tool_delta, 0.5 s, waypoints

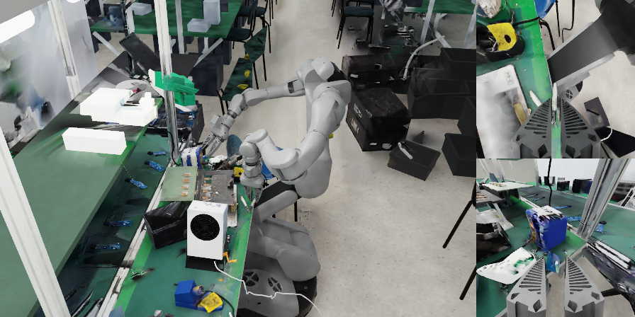R -177 1255 1884, -56 64 -53, -68 1 73, 50. L 72 1244 1489, 7 98 16, 94 -1 -35, 20. Camera 1275, 0 56 83, 100 0 0

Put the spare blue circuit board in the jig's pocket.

R496501503500500500501 L500500500500500500502
